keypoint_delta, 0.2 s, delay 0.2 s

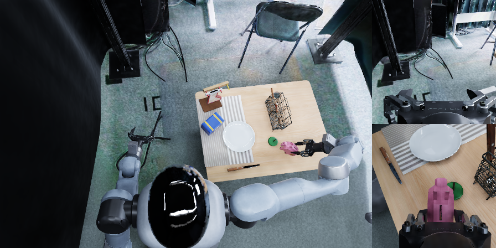R 633 1281 274, -50 86 13, 40 9 91, 50. L -229 1275 392, 10 56 82, 99 1 -12, 103. Camera 1393, 1 95 31, 100 -1 0

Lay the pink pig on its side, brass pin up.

R408532460453435581429441498
